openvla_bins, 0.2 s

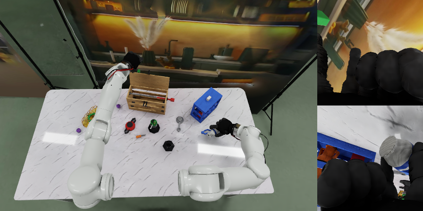R 386 178 1332, -44 63 64, 45 78 -44, 41, tips -8 -119 195, -3 -182 197, 10 -130 121, 20 -128 110, 29 -125 98. L -145 -268 1257, 1 17 99, 28 -95 16, 48, tips -54 126 184, -49 194 185, -16 137 116, -2 136 108, 9 134 100. Camera 1298, 0 -50 -87

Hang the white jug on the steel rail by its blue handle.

110 119 118 126 118 142 0 128 128 128 128 128 128 128 128 128 128 128 128 128 128 128 132 150 120 111 144 127 128 128 128 128 128 128 128 128 128 128 128 128 128 128 128 128
